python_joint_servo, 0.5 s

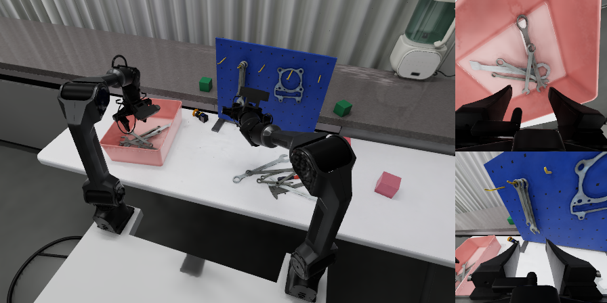R joints 45 99 -62 63 -26 -37, 412 -3 230, 89 33 -32, 27 -94 -22, 46. L joints 12 104 -75 8 66 117, 331 410 115, 0 14 -99, -93 36 5, 70. Camera -303 -180 765, 66 22 -72, 32 -95 0
right.servo_j([0.787, 1.728, -1.080, 1.099, -0.456, -0.641])
right.gripper.move(0.046)
left.servo_j([0.211, 1.818, -1.315, 0.133, 1.150, 2.047])
left.gripper.move(0.070)

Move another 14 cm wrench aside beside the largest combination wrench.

right.servo_j([0.275, 1.538, -1.008, 0.371, 0.580, 0.368])
right.gripper.move(0.070)
